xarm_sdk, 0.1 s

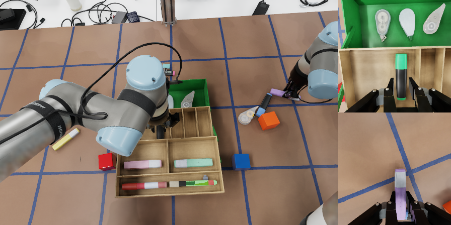R 594 -450 31, 0 0 -100, -94 35 0, 22. L 429 36 124, -1 1 -100, 3 -100 -1, 32. Camera 183 -30 793, 41 4 -91, -1 -100 -5
right.set_servo_cartesian([593.8, -450.1, 30.5, 180.0, -0.3, -110.8])
right.set_gripper_position(216)
left.set_servo_cartesian([429.3, 35.8, 123.5, -179.7, 0.7, 1.9])
left.set_gripper_position(305)

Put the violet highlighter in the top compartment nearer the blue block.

right.set_servo_cartesian([574.8, -417.1, 79.7, 180.3, 0.0, -92.7])
right.set_gripper_position(0)
left.set_servo_cartesian([433.6, 59.9, 191.5, -180.0, 0.3, -0.4])
left.set_gripper_position(308)
